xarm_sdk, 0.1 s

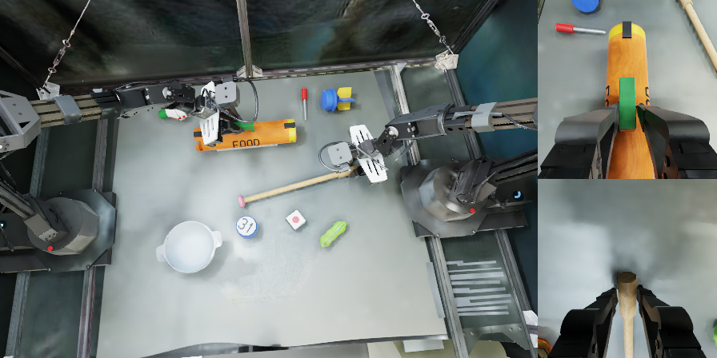R 98 -248 16, -5 28 -96, -98 -18 0, 20. L 219 33 91, 1 -69 -73, -100 -1 -1, 16. Camera -181 -17 835, 32 -1 -95, -9 -100 -1
right.set_servo_cartesian([98.3, -247.9, 15.6, 179.9, 16.4, -79.6])
right.set_gripper_position(274)
left.set_servo_cartesian([219.4, 33.0, 91.1, -179.0, -43.2, -90.2])
left.set_gripper_position(218)

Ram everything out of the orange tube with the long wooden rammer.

right.set_servo_cartesian([97.8, -249.0, 16.6, 179.9, 16.4, -79.7])
right.set_gripper_position(43)
left.set_servo_cartesian([219.4, 33.0, 91.1, -179.1, -43.2, -90.1])
left.set_gripper_position(0)
